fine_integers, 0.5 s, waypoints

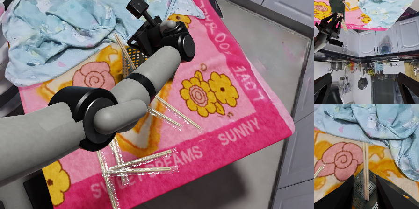R 516 141 191, -33 63 -70, 89 46 -1, 29. L 274 258 450, 78 3 -62, -2 100 1, 89. Camera 226 -291 788, 35 32 -88, 84 -52 15
51597,14143,19099,-12630,-20582,-5169,2887,27384,25808,45019,-184,22396,274,8924

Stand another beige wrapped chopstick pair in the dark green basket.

53583,7794,20466,-13287,-22405,-4258,3014,27384,25808,45019,-184,22396,274,8907
